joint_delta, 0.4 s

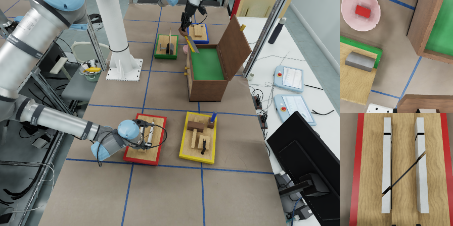R joints 67 -124 100 -36 138 -47, 248 -747 110, 2 18 -98, 100 -10 0, 30. L joints -50 -145 -100 -49 -143 -63, 449 94 324, -34 -13 -93, 33 -94 1, 26. Camera 415 -1131 1006, -2 57 -82, 100 5 1

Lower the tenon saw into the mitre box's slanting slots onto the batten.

R500500500500500500499 L499508488512489499474
